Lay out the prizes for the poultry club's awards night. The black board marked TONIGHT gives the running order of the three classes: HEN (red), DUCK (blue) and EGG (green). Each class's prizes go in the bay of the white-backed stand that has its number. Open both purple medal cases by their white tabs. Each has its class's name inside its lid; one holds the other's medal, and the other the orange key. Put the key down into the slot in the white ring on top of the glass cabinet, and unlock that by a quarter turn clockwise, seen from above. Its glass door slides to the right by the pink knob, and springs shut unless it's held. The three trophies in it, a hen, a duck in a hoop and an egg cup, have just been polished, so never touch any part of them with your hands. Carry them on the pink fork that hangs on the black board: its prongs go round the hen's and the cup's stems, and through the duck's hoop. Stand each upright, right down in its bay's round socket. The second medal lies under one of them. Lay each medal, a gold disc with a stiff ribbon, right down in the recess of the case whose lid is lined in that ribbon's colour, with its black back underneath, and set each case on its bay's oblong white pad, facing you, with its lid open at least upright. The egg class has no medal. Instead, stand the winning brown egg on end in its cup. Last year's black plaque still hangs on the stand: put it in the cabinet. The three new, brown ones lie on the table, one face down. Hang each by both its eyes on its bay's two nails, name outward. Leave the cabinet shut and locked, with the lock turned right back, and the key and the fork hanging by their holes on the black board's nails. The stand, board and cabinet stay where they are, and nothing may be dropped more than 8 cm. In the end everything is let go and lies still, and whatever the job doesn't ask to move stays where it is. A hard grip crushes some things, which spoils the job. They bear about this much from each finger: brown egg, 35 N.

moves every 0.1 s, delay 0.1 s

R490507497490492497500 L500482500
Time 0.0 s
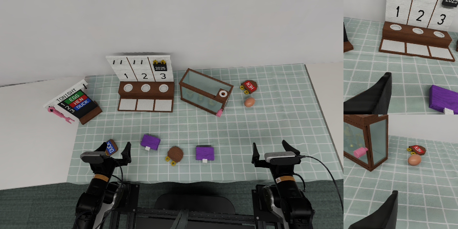C566 R574679294501538592599488504100 L429674295512539591598484494100

R479515494481484495500 L500464500
R474517492475479490500 L501455500499501501500
R475516492475477487500 L502456501497502502500
R478513493477478483500 L507479502490507508500
R479512494480477480500 L511499503484512513500
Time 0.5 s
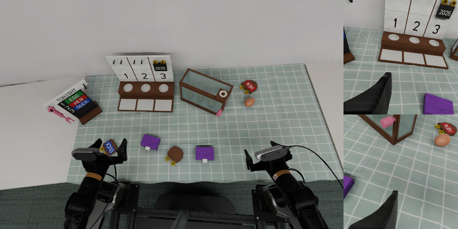C566 R565685291485563576594486531100 L429661295513540591599485492100

R480510496484478477500 L516522503479519523500
R480508498487479475500 L518535502476524530500
R480504502493481473500 L517539502479527539500
R478501505496480473500 L518538502482530544500
R473500506501480474500 L517530504490530546500
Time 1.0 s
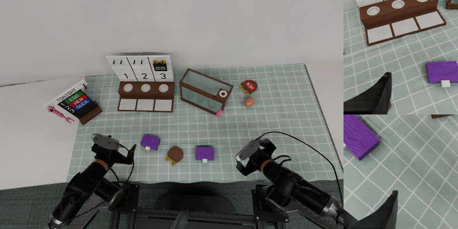C566 R556689289487583554570470564100 L437672296517570569591515462100

R469499506504479474500 L515524507497529546500
R462498503508478476500 L514519506502527541500
R456496502512477477500 L514517505504525536500
R450496497516476479500 L512522503506526535500
R445495493519475481500 L510528502507527535500
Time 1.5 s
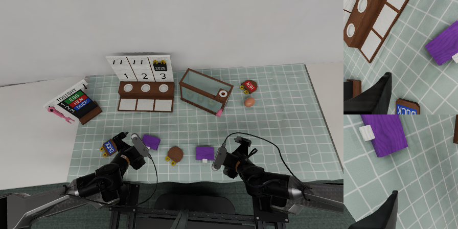C566 R540690289498583556531448579100 L445683296500578563545556430100

R438497484522474485500 L507530506506521527500
R434499477524472489500 L506529511504514517500
R451506486519479494500 L506518509502507508500
R469512498513487498500 L504509506501503503500
R486509505507495500500 L499502503
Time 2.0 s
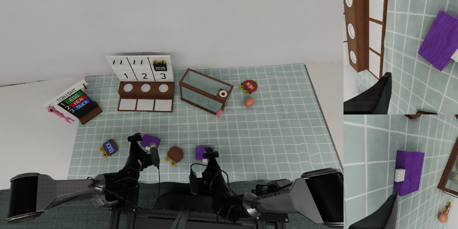C566 R517693282490568573491427567100 L449694298494573568508568427100

R493504503504498500500 L498501502
R498501502 L497501501
R499500502 L497501501
R499500502 L497501501
R499500502 L497501501
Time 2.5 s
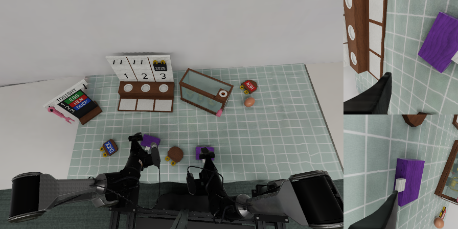C566 R515694283488565575489424564100 L449694298494573568507568427100

R499499502 L497501501
R499499502 L497501501
R499499502 L498501501
R499499502
R499499502
R499499502
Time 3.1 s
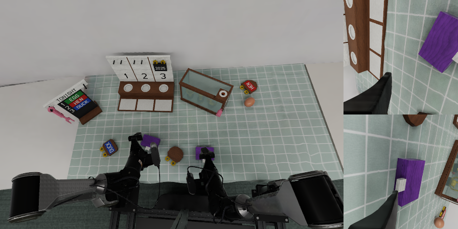C566 R515695283488565575489424564100 L449694299494573568508569428100

R499499502
R500499502
R500498501
R501498501
hold
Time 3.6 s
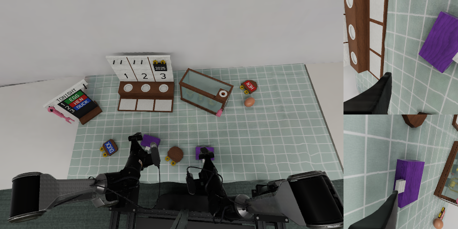C566 R515695283487565575489424564100 L449694299494573568508569428100

R500505507 L500507505
R500512512 L501514510502500500500
R500518515 L504520513
R500521516498500500500 L506521513502501499500
R500518513 L507518511
R500514510 L506514510
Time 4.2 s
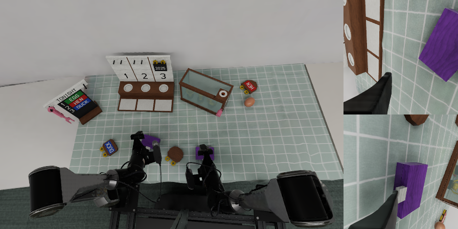C566 R514699288488564576489423563100 L449701303491571570506570429100

R501510507 L505510508
R502507507 L504506506
R503505506 L503504505
R503504505 L503502505
R503504505 L503501505
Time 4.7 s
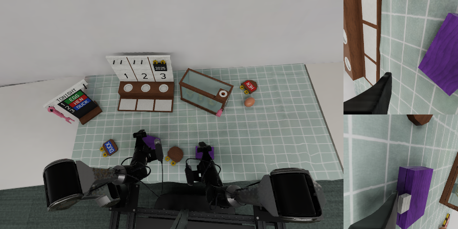C566 R514702291487565575489424564100 L449705306492571570506570429100

R503504505 L504501505
R503496505 L505493504
R503487505 L505486504
R504481506 L506479505
R504477507 L506476507
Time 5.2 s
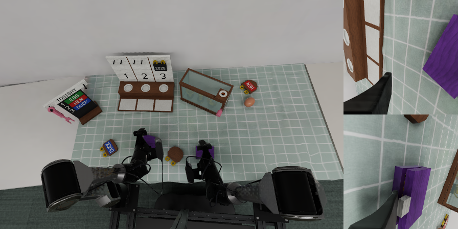C566 R514701293487565575488424564100 L450703307492571570505570429100

R503477509 L507475509
R502477510 L507476510
R502478513 L507476512
R503478514 L507477514
R503481517 L507479516
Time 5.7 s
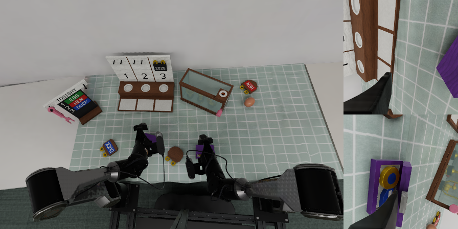C566 R515693297488565575487424564100 L452695311492572569505570428100

R502484518 L508480518
R500488519 L508484520
R499490520 L509487522502500499500
R499494519 L510493521
R498495518 L510496520
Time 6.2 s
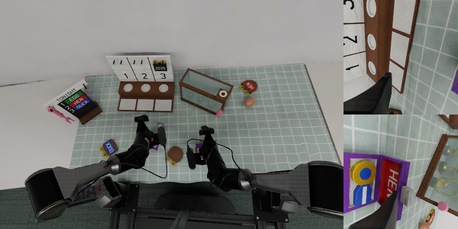C566 R517689305490566575488425565100 L454689318491571570507570429100

R497496517 L510497518
R496498516 L510498517
R496498510 L508497512
R496499505 L507496507
R497496495 L506492498
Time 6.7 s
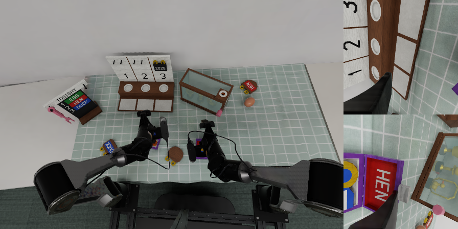C566 R517688311489566575489424565100 L456690323491571570506570429100

R498493488 L505488491
R500488482 L504484486
R503484479 L503481482
R506481477 L501480478
R507480476 L501478476
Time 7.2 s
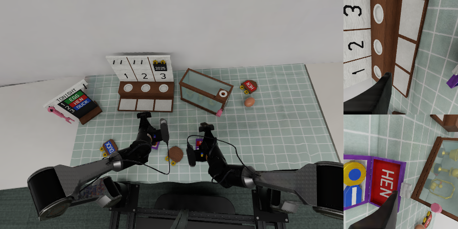C566 R516685306487565575488424564100 L457686319492570571506571430100

R506486483 L501484483
R504491491 L500490491
R502495497 L501494497
R500496498 L503494499
R500496499 L503494500
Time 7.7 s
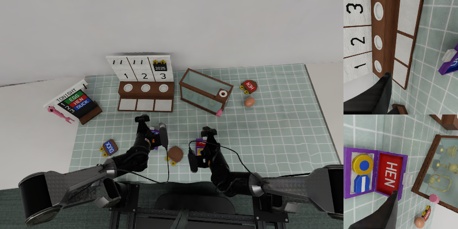C566 R517682301488565575488424564100 L457683314491571570506571430100

R500496499 L503495500
R500496499 L503494500
R500496499 L503494500
R500496499 L503494500
R500496499 L503494500
R500497499 L503494500
L503496500
L502498500
hold
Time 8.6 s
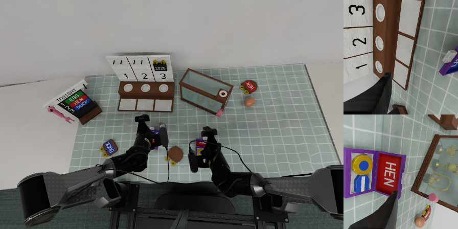C566 R517681300488565575489424564100 L457681314492570571506571430100

hold
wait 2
L495506497490500507485
L490513495480500515485
L489519490471503519478
L490524485466505519485
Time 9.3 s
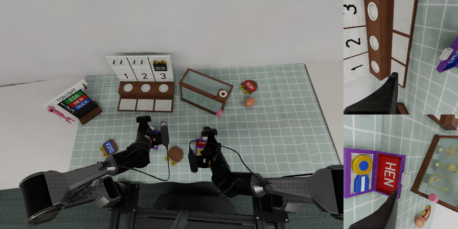C566 R517681300488565575489424565100 L457682314486577562501563422081

L499525480462511514477
L507525476458515510484
L515523477460518503477
L519520480464518497484
L513522486475513496490
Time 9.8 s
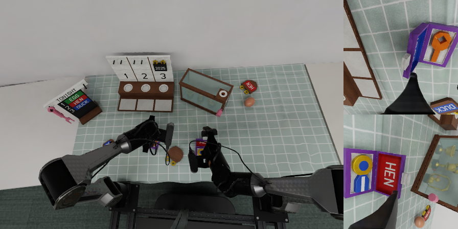C566 R517681300488565575489424565100 L458690307479596521478516404044

L506524492485508497500
L501518496493504499500
L499512499497502500500
L499508499
L498507498
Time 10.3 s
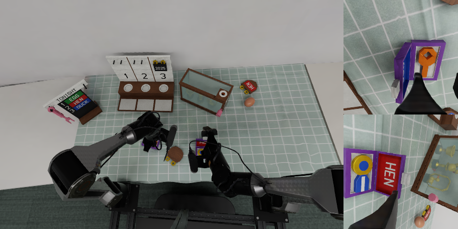C566 R517681300488565575489424565100 L461695305483598507470501405037

L498507498
L497507498
L497507498
L497507498
L498506498
L498506498
L498505498
L498505499
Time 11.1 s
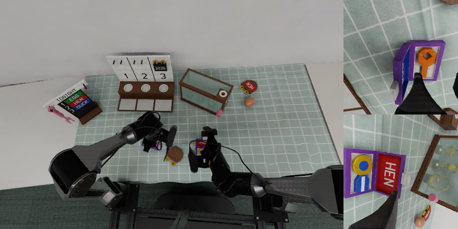C566 R517681300488565575489424565100 L460696304483598506470500405037

L498504499
L499504499
L499504499
L499504499
L499504499
L499504499
L499503499
L499502499
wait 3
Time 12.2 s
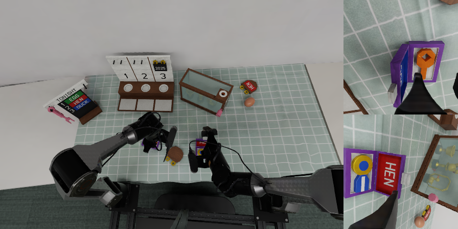C566 R517681300488565575489424565100 L460697304482598505469499405037

hold
L499508501499499499500
L498515501
L498518501499498499500
L499513501
L500510501
L500509501
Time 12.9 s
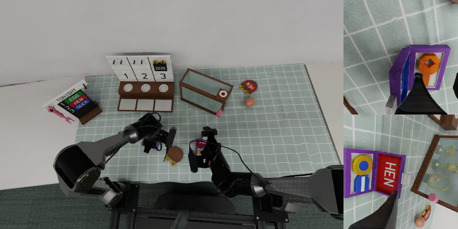C566 R517681300488565575489424565100 L460702304484599504470499404037

L499509501500498500500
L499509501
L499509501
L499509501
L498507501
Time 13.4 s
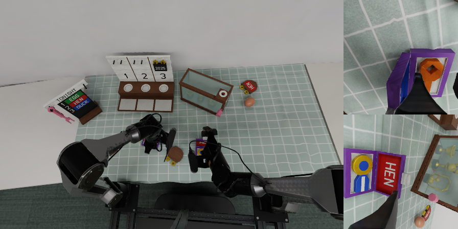C566 R517681300488565575489424565100 L459706304484599503472498404037

L498504501
L499502501
hold
hold
hold
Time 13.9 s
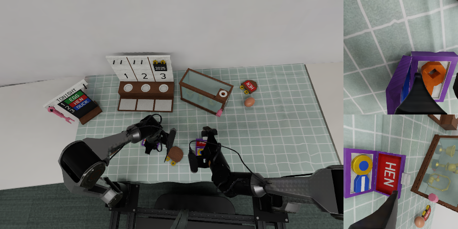C566 R517681300488565575489424565100 L460707304484599503472498404037

hold
hold
hold
hold
hold
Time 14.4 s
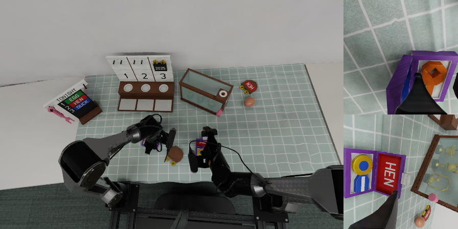C566 R517681300488565575489424565100 L459707304484599503473499404037

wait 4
L499502500
L499504501
L498506501501500500500
L499507501
L499507501502500501500
L499507501
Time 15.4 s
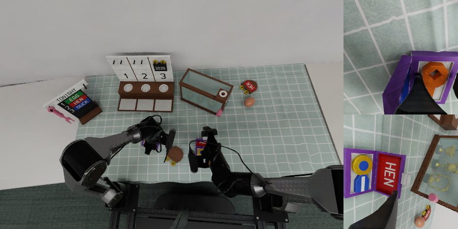C566 R517681300488565575489424565100 L458709304483599504473499404037

L499504501
hold
hold
hold
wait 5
L500501499500500500463
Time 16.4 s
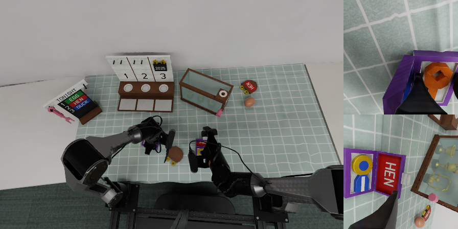C566 R517681300488565575489424565100 L458710305483598505473500404037

L500501499500500500463
L500501498499500500474
L499501497499500500474
L499501497499500500474
L499501497
L499501497
L499501497
L499501497
L499501497
L499501497
L499501497
L499501497
L499501497
L499501497
L499501497
L499501497
L499501497
R522497512496515505500 L499491497
R545494524491529511500 L499481497
R561491528488539516500 L512473493501498492490
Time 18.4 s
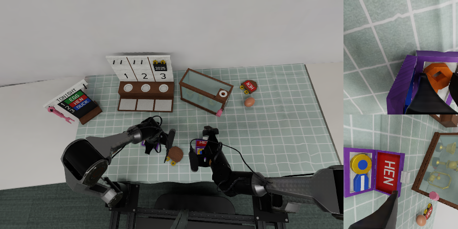C566 R520680302491567574496426567100 L458710305483598506473501404027

R565491524487541518500 L527468489504496483490
R561491515487540519500 L547468486508493470490
R557491509488539521500 L558471483511490461490
R552489504490537522500 L560468487514486456490
R548488500492536524500 L557462493515483455490
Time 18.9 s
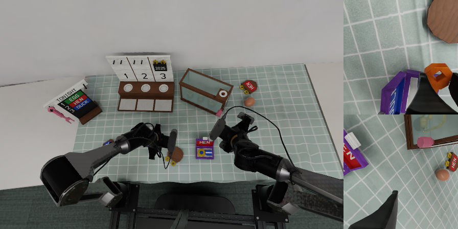C566 R546676310511579561554444563100 L470701299513598513484515402027

R542486497495534525500 L549456504514481458490
R538484495497533526500 L544451513513480460490
R533481494499532526500 L540447523512480465490
R530479494501530526500 L538445529512481468490
R526475494505529527500 L540445535510483472490
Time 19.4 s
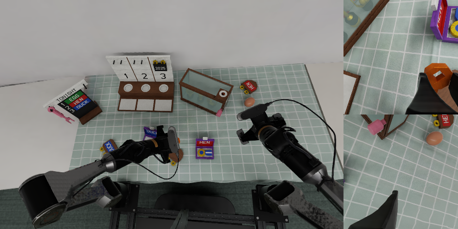C566 R563669308510586550593474526100 L488687301553577537521530407027

R523473495508527526500 L543443540509484473490
R520469495511526525500 L548445544508485476490
R518466496513525524500 L549448545507486477490
R511476498509516516500 L548452544506486479490
R504487500505508509500 L547454543506487480490
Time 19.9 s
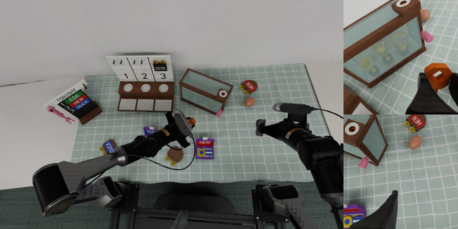C566 R573657305502581559599508486100 L505671316563554556549528417027

R500496501502502503500 L544457540506487481490
R501498502 L542459539506486481490
R501498503 L539462536505486481490
R501499503 L537464534504486481490
R501498503 L533468531504486482490
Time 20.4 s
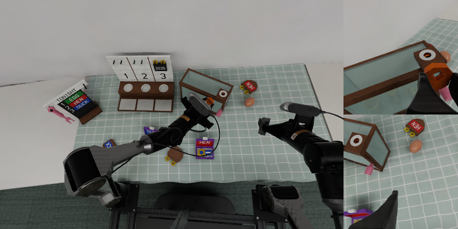C566 R573655304500579561598513483100 L522661332561536570569519430027

R501498503 L532471529503485482490
R501498503 L529477526503485482490
R501498502 L527481523503485482490
R502498502 L519491516502488486490
R502498503 L513499510501492489490
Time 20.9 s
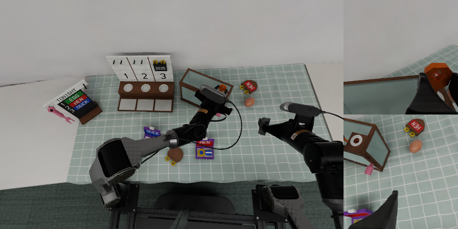C566 R573655304500579561598513483100 L535658343551523583584506447027

R501499503 L507497505501496492490
R501498503 L505491502501498494490
R501498503 L504487500502500496490
R501498503 L505488500502501496490
R501498503 L504488500501501496490
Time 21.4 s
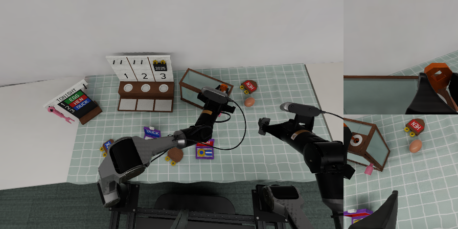C566 R573655304500579561598513483100 L536661345547520586588502452027

R501498503 L504489499501501497490
R502498503 L504489499
R501498503 L504489499
R501498503 L504489499
R501498502 L504489499
R501498502 L504489499
R501498503 L503489499
R501498503 L503490499
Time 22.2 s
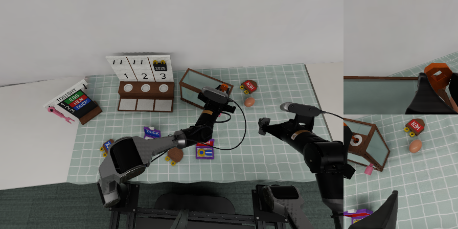C566 R573655304500579561598513483100 L536660345547520586588501452027

R501498503 L502493499
R501498503 L502493500
R501498502 L501494500
R501498502 L501494499
R501498502 L501495499
R501498503 L501495499
R501499502 L501495499
R501499502 L501495499
R501499502 L501495499
R501499502 L501495500
R500499502 L501496500
R500499502 L500496500
